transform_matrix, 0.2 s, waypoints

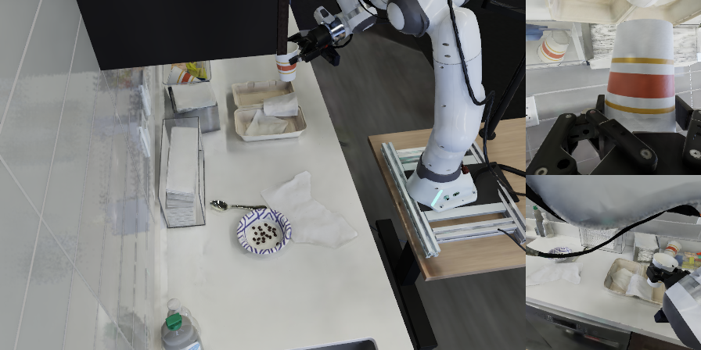R 420 -426 368, 91 33 -24, -31 94 13, 79. Camera 651 839 1284, -8 -63 -77, -99 12 0
matrix: -0.274 -0.310 0.910 0.420 0.043 0.942 0.334 -0.426 -0.961 0.130 -0.245 0.368; gripper: 0.079

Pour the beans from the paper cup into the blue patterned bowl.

matrix: -0.278 -0.317 0.907 0.439 0.047 0.938 0.343 -0.366 -0.959 0.138 -0.246 0.373
